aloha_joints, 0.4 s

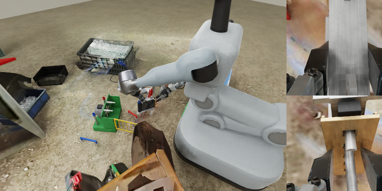R joints -65 43 -28 86 27 10 -4, 312 -100 83, 51 63 -58, 77 -63 0, 28. L joints -2 -75 88 -55 -28 -17 50, 374 -29 108, -36 -44 -82, -77 63 0, 29. Camera -36 773 1090, 34 -62 -71, -88 -48 0
[-0.042, -1.301, 1.543, -0.965, -0.486, -0.293, 0.878, 0.29, -1.141, 0.743, -0.484, 1.495, 0.470, 0.177, -0.068, 0.27]

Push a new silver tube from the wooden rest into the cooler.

[-0.042, -1.301, 1.543, -0.965, -0.486, -0.293, 0.878, 0.00, -1.154, 0.721, -0.483, 1.497, 0.478, 0.198, -0.071, 0.27]
